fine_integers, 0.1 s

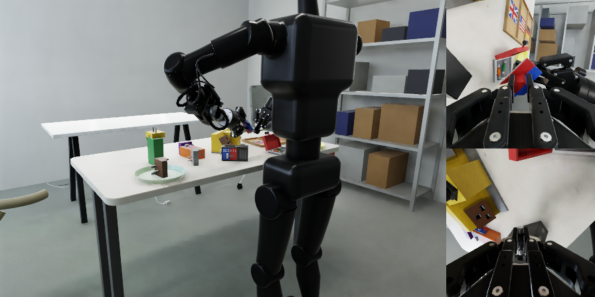R 308 -62 120, 31 44 -84, -90 -15 -41, 12. L 292 18 152, 27 -90 -34, 10 -33 94, 19. Camera -728 878 369, 79 -57 -23, -59 -81 0
30832,-6159,12047,-20352,15808,386,1173,29222,1798,15163,19040,2746,1936,1858

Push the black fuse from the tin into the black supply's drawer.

30759,-5753,12244,-20348,15813,399,0,29226,1799,15138,19045,2748,1936,0
